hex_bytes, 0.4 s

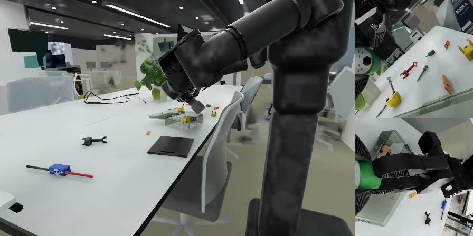R 62 173 1064, -33 50 -80, -94 -22 25, 41. L 54 167 1043, 19 22 96, -70 72 -3, 41. Camera 297, 0 28 96, 100 1 0

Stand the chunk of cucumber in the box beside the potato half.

80080080080380480668F81E80F7FC7F28137F1B1D
